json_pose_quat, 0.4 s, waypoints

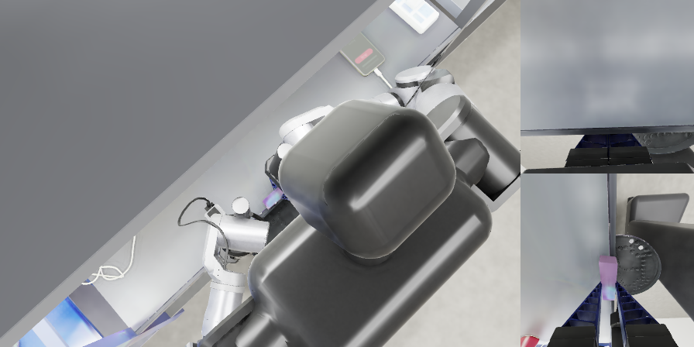R 181 -39 29, 0 14 -99, -100 1 0, 25. L 149 114 -54, 0 1 -100, -1 -100 -1, 2. Camera 75 129 1209, 14 -14 -98, -69 -73 0
{"right": {"position": [0.181, -0.039, 0.029], "rotation": [0.049, -0.701, 0.710, 0.047], "gripper": 0.025}, "left": {"position": [0.149, 0.114, -0.054], "rotation": [0.003, -1.000, 0.005, 0.000], "gripper": 0.002}}

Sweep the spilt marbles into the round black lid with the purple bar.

{"right": {"position": [0.193, -0.038, 0.031], "rotation": [0.051, -0.701, 0.710, 0.046], "gripper": 0.000}, "left": {"position": [0.149, 0.176, -0.054], "rotation": [-0.002, -1.000, 0.002, 0.000], "gripper": 0.000}}
